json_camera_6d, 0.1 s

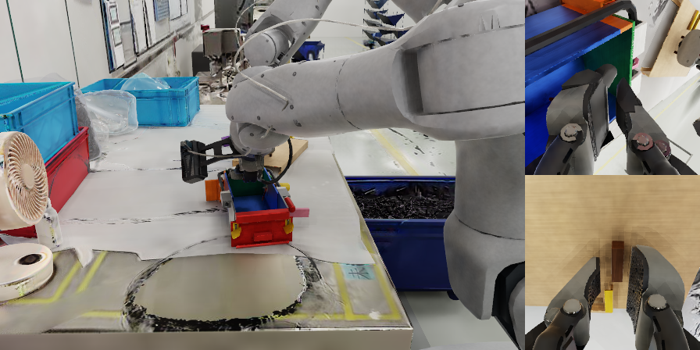R 8 -60 1122, 0 92 38, -37 35 -86, 19. L -35 -12 881, -14 34 93, -13 -94 32, 0. Camera 400, 0 -93 -38
{"right": {"position": [0.008, -0.060, 1.122], "rotation": [0.928, 0.138, -0.347, -0.374, 0.354, -0.857], "gripper": 0.019}, "left": {"position": [-0.035, -0.012, 0.881], "rotation": [-0.981, 0.075, -0.176, -0.129, -0.937, 0.324], "gripper": 0.000}}

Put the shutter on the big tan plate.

{"right": {"position": [0.008, -0.067, 1.117], "rotation": [0.928, 0.137, -0.348, -0.374, 0.352, -0.858], "gripper": 0.019}, "left": {"position": [-0.035, -0.012, 0.881], "rotation": [-0.982, 0.075, -0.175, -0.130, -0.937, 0.324], "gripper": 0.000}}
